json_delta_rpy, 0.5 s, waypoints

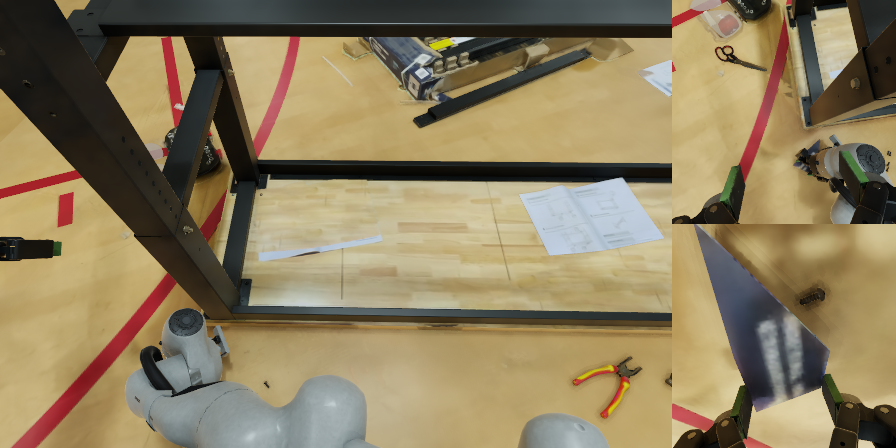R 250 441 43, -15 36 -92, -82 -56 -8, 68. L 351 500 588, 48 -2 -88, -2 -100 1, 88. Camera 76 -5 1118, 53 2 -85, 2 -100 -1

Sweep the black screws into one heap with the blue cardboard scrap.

{"right": {"position": {"x": 2.8, "y": 12.0, "z": -1.8}, "rotation": {"roll": -0.3, "pitch": 0.1, "yaw": 0.0}, "grip": 0.62}}
